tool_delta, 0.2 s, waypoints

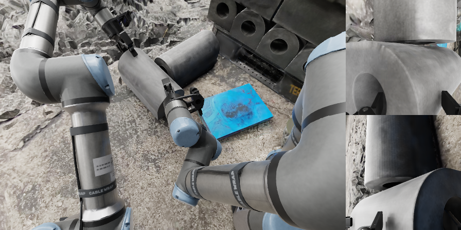R 9 629 437, -14 53 83, 33 82 -47, 79. L -153 629 611, 59 58 -56, 38 -81 -45, 78. Camera 755, 4 89 46, 100 -4 0

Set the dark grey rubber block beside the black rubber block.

R500500492499500500508 L500500493501500500509
